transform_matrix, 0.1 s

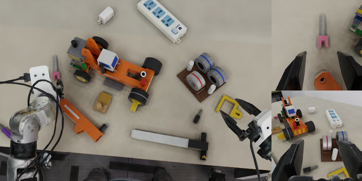R 307 -208 160, 66 72 -20, 74 -68 -1, 47. L 340 283 57, 68 22 -70, 30 -95 -1, 44. Camera 60 -6 935, 32 5 -95, 15 -99 0
right matrix: 0.141 0.736 0.662 0.307 0.141 -0.677 0.723 -0.208 0.980 -0.008 -0.200 0.160; gripper: 0.047
left matrix: 0.671 0.300 0.678 0.340 0.207 -0.954 0.217 0.283 0.712 -0.005 -0.702 0.057; gripper: 0.044

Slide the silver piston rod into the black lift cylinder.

right matrix: 0.142 0.723 0.676 0.306 0.147 -0.691 0.708 -0.215 0.979 -0.001 -0.205 0.160; gripper: 0.048
left matrix: 0.681 0.286 0.674 0.340 0.203 -0.958 0.202 0.279 0.704 -0.001 -0.710 0.055
